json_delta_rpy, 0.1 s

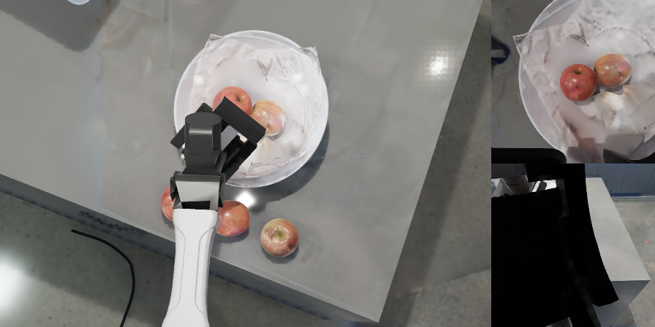R 438 150 178, 65 11 -75, -23 -91 -34, 73. Camera 169 -31 1301, 23 8 -97, 35 -94 0

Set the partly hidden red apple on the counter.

{"arm": {"position": {"x": 9.6, "y": -0.7, "z": -2.5}, "rotation": {"roll": 0.6, "pitch": -0.3, "yaw": -1.6}, "grip": 1.00}}
